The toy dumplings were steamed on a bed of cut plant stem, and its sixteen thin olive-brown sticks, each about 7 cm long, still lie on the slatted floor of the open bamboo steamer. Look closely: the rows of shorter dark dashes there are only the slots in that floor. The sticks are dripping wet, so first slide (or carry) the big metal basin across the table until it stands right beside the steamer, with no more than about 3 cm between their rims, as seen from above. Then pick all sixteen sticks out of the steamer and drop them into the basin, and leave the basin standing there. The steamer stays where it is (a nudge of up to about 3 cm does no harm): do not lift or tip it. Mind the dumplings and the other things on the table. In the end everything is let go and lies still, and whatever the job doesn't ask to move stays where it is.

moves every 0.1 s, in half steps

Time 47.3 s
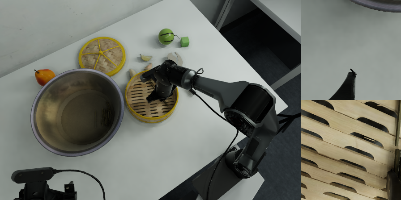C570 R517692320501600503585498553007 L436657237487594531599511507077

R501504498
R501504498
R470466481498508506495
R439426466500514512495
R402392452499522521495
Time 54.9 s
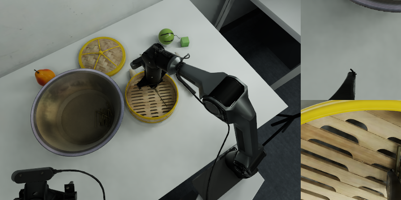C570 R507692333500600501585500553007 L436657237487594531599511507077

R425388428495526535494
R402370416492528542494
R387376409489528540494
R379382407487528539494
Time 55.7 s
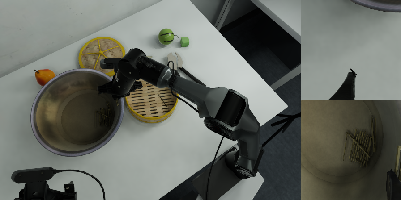C570 R470666309467594498591532525007 L436657237487594531599511507077

R402556445497522498494
R420572461502522494494
R447560478505522492494
R464542489507522493494
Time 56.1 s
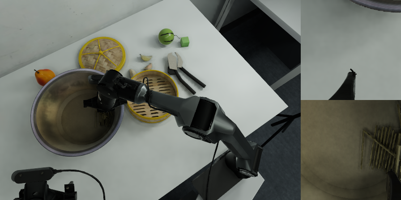C570 R459680303473596501595526514007 L436657237487594531599511507077

R479514496507514497494
R487496499504508500494
R491486499
R492486497
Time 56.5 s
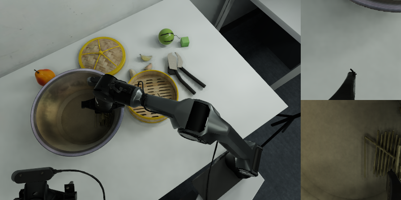C570 R457682303474597504596525509007 L436657237487594531599511507077

R496486495
R496488495
R499490494
R498492496
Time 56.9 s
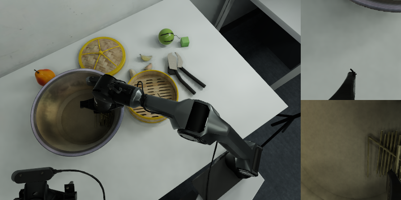C570 R456681303473596504596526509007 L436657237487594531599511507077

R499494497
R501496498
R500496500
hold
hold
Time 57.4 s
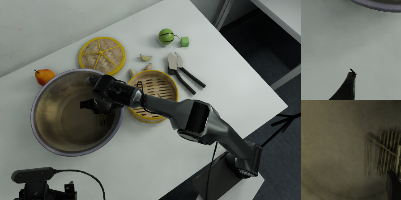C570 R456681303474596504596526510007 L436657237487594531599511507077

R518450509505498508516
R535402520507496511516
R570390532510490511516
R595404544508486505506
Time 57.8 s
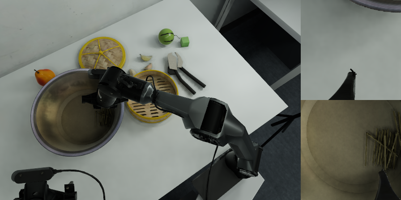C570 R463666305469595508594530514025 L436657237487594531599511507077

R628464548506482490500
R644512546502478478500
R647556541500474469500
R646580538499472468500
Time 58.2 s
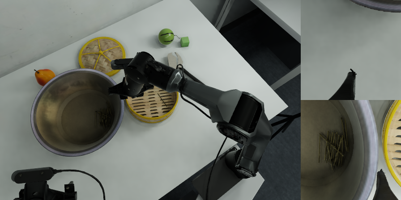C570 R486666312479598506595519525026 L436657237487594531599511507077

R638596536499470471500
R630602538500468474500
R610594536502468478500
R593586533502468482500
